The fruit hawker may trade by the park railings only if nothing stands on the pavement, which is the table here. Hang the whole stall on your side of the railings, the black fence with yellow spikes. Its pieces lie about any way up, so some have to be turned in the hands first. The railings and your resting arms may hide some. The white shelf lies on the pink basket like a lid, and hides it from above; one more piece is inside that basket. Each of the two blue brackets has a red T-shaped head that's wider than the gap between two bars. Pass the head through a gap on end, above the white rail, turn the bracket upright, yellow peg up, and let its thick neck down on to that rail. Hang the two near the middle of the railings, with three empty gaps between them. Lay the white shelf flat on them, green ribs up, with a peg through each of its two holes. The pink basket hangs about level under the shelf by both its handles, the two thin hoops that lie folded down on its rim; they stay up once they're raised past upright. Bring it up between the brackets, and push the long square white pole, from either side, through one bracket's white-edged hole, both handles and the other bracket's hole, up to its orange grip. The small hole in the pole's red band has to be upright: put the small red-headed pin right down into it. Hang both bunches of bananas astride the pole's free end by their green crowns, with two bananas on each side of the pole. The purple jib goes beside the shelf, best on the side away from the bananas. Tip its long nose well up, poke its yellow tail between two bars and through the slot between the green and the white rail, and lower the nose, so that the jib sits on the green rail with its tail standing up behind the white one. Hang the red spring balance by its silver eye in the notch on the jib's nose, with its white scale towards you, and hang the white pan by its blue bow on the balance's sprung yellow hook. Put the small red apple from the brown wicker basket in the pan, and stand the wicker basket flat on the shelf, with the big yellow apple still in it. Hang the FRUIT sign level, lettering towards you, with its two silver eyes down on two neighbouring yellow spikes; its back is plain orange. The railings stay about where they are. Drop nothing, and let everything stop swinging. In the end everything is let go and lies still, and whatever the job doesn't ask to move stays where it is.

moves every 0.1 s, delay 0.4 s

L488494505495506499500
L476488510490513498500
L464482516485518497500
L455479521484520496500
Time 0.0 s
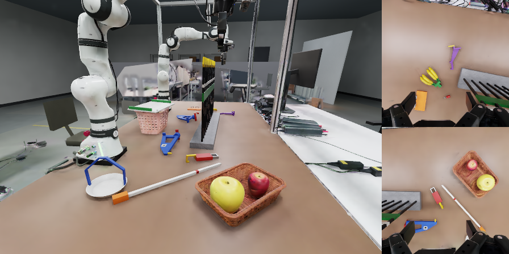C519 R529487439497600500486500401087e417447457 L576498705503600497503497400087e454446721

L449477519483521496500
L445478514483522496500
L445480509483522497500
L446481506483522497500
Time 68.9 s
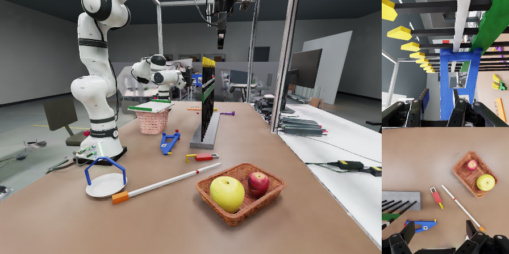C519 R529487439497600500486500401087e417447457 L507517599562499578500600502046e401509646

L503501498
L503501498
L503501499
hold
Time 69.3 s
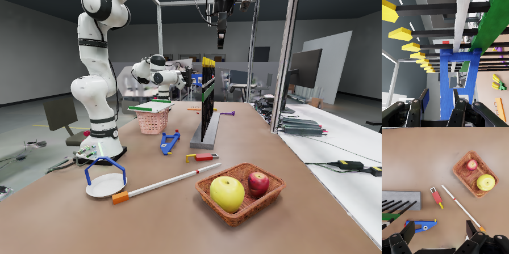C519 R529487439497600500486500401087e417447457 L506517599562499578500600502046e402510645

hold
hold
hold
hold
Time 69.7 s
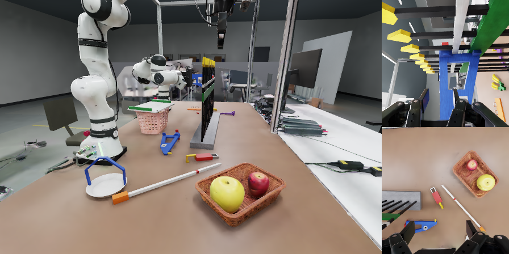C519 R529487439497600500486500401087e417447457 L508517598562499579499600502046e403510645

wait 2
R486504500499495500500 L500487506498500500500
R471509500497491501500 L501475511496500500500
R457513499496487501500 L502463517494499500500
R462512499496489500500 L502467516494499501500
R459514503496488499500 L503468521493500502500
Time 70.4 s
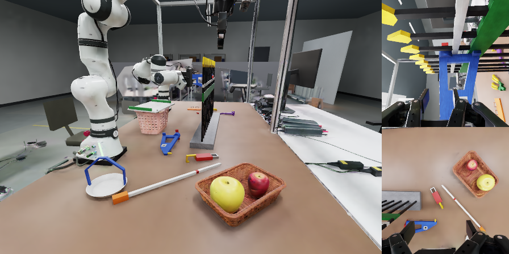C519 R529487439497600500486500401087e417447457 L508517598562499578499600502046e403509645

R457518505495487498500 L504469525493500502500
R453522507495486498500 L505467528492500502500
R461520506495489498500 L505475523494501501500
R460521508495488498500 L507478527492501502500
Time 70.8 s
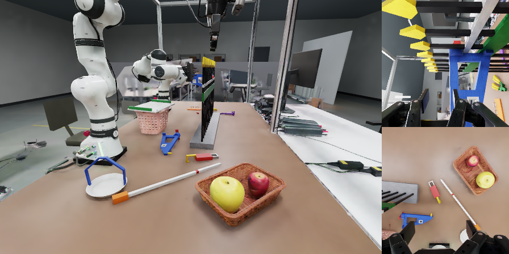C519 R519489439494600499496498400087e408445458 L508508601560503580501600495046e402505646

R460524510495487498500 L508480532491501502500
R457527513495486498500 L508480537489501502500
R465523510496489498500 L507486532490501502500
R466524512496488497462 L507492535488501503500
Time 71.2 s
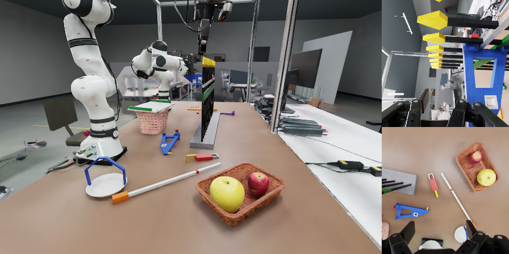C519 R509493441494600496506496400087e397443460 L508500606559508581501599489046e400499649

R466527514495487497462 L507497539486501504500
R464530518495486497466 L508499544484500504500
R471526514496488497476 L507504536486501504500
R472527516496488497486 L507508537485501505500
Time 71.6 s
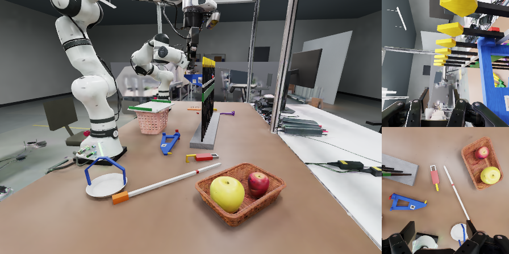C519 R499498445494600493516494402086e385443461 L509492615557515581500598481046e397492653

R473529517496487497500 L508512538484500505500
R472533521496486497500 L508513543483500506500
R478528516496488497500 L507513535486500505500
R479529518496488497500 L507515535485500506500
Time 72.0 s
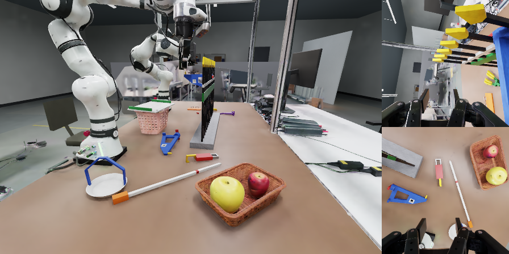C519 R490505451495599490527492404051e374444462 L510489625555525580498596471046e393484659

R481531519496487497500 L508517535485500506500
R480535523496486497500 L509517538483500506500
R485529518497488497500 L508516531486500505500
R486530519497488497500 L509515531486500506500
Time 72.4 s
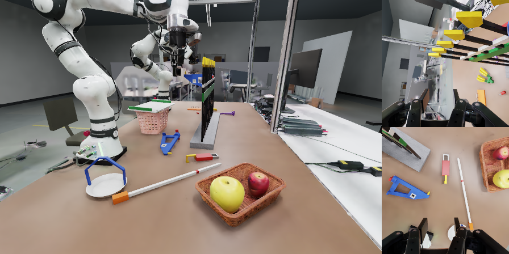C519 R483512457496599488537490408049e366446462 L511488636551537577495591459046e390477665

R487532521498487497500 L510515531485499507500
R487536525498486498500 L511514534484499507500
R489530520498489498500 L510513527486500506500
R491532522499489498500 L511511527487500507500
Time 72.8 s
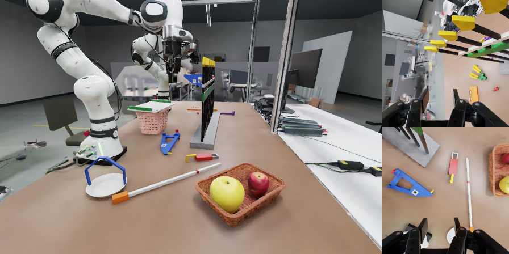C519 R478521465497599485548488413049e360448461 L513490647547550573491585448046e389471672

R493534524499488498500 L512510527487501509500
R493538528500486498500 L514507530486500509500
R493532523500489498500 L512507524488501508500
R494533524501489499500 L514505524487501508500e512480522
